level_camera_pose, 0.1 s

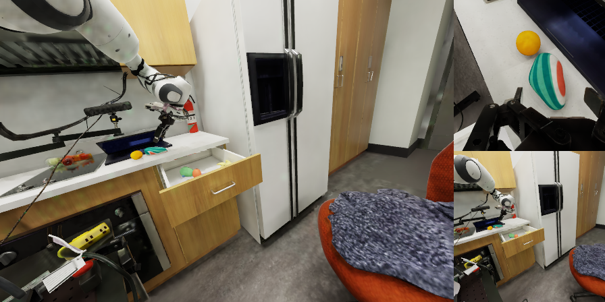R -404 129 774, -65 76 7, -2 -11 99, 87. Camera 355, -5 31 95, 99 16 0
R399532444435576507498489599087

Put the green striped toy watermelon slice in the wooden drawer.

R395537444435576506495488599087
